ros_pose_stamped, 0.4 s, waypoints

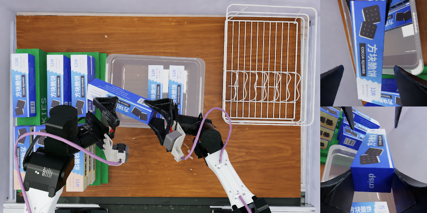R 425 49 219, 15 98 13, 81 -19 56, 53. L 422 137 257, 32 -68 -66, -77 22 -60, 84. Camera 452 8 971, -2 0 -100, 2 -100 0
right_pose: {position: {x: 0.4251, y: 0.0490, z: 0.2187}, orientation: {x: -0.350, y: -0.559, z: -0.689, w: 0.302}}
right_gripper: {position: 0.0533}
left_pose: {position: {x: 0.4222, y: 0.1371, z: 0.2570}, orientation: {x: 0.472, y: -0.779, z: 0.410, w: 0.046}}
left_gripper: {position: 0.0843}

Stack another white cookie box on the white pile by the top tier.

right_pose: {position: {x: 0.4266, y: 0.0481, z: 0.2171}, orientation: {x: -0.368, y: -0.546, z: -0.686, w: 0.310}}
right_gripper: {position: 0.0140}
left_pose: {position: {x: 0.4174, y: 0.1411, z: 0.2620}, orientation: {x: 0.605, y: -0.720, z: 0.334, w: -0.059}}
left_gripper: {position: 0.0846}
